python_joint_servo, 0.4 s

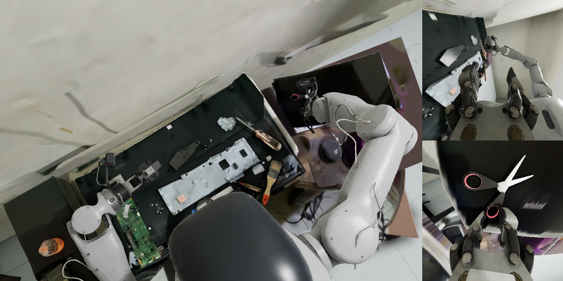R joints 6 -29 -66 -69 41 3 9, 363 -564 -70, 30 -11 -95, -28 -96 3, 30. L joints 77 -80 -90 -99 2 3 -79, 398 64 211, 21 -95 -21, -16 -25 95, 59. Camera 172 -7 1251, 20 -11 -97, -49 -87 0
right.servo_j([0.101, -0.510, -1.152, -1.203, 0.710, 0.051, 0.160])
right.gripper.move(0.030)
left.servo_j([1.338, -1.389, -1.578, -1.735, 0.037, 0.051, -1.386])
left.gripper.move(0.059)

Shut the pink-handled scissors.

right.servo_j([0.129, -0.483, -1.237, -1.184, 0.511, -0.116, 0.124])
right.gripper.move(0.000)
left.servo_j([1.290, -1.427, -1.470, -1.537, -0.196, 0.000, -1.387])
left.gripper.move(0.043)
